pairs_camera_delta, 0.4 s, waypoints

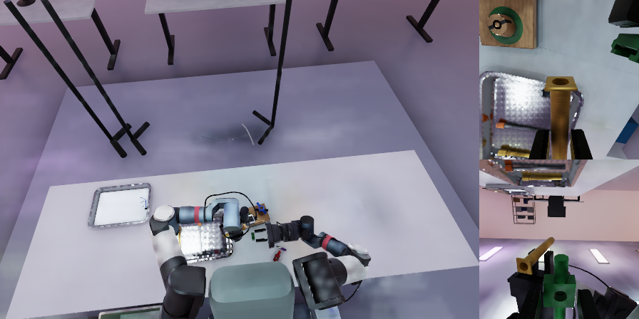R 81 371 1213, -99 13 0, 11 85 -51, 31. L -27 352 1224, 2 54 84, 36 78 -51, 16. Camera 1422, -2 -53 -85

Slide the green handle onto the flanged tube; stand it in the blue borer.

R: position x=+0 y=+0 z=+0 rotation rx=+0.0 ry=-0.1 rz=+0.2 grip=-31 | L: position x=+27 y=-3 z=-2 rotation rx=+0.6 ry=+8.6 rz=+13.4 grip=-16
